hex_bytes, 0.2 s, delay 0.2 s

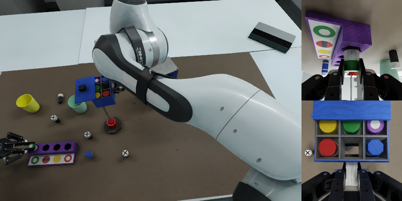R -136 542 377, -27 96 -6, -19 1 98, 19. L -536 745 206, 68 69 25, -35 0 94, 26. Camera 810, 0 86 51, 100 0 0

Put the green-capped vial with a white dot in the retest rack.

800800800800800800FFF7FB7FF7FD800800800FFF
